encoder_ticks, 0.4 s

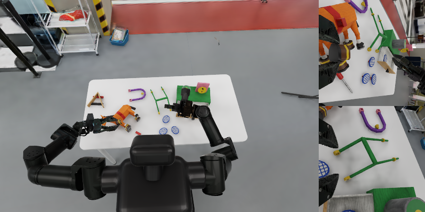R joints -25 -29 19 -100 -106 55 -60, 512 -111 121, 48 34 -81, -3 -92 -40, 52. L joints -39 76 -77 -88 55 -24 -43, 403 248 121, 31 -86 -42, -94 -35 2, 35. Camera -96 -15 1280, 47 -2 -88, -3 -100 0
1768,1721,2263,905,839,2670,1369,52,1601,2915,1169,1042,2670,1770,1560,35

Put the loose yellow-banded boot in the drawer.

1787,1720,2245,892,816,2670,1398,52,1602,2834,1209,1070,2655,1777,1533,0
